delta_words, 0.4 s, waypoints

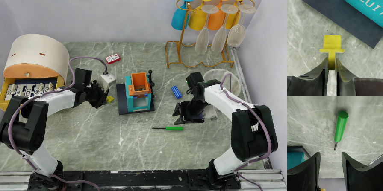R 171 891 426, -20 98 -2, 10 0 -100, 34. L -149 912 524, 53 72 44, 66 -3 -75, 10. Camera 960, 3 85 52, 100 -3 0

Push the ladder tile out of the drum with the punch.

R right 2 down 13 near 16 tipnear 1 cw 3 tipleft 3 L left 15 down 24 near 2 ccw 4 tipleft 2 close 10
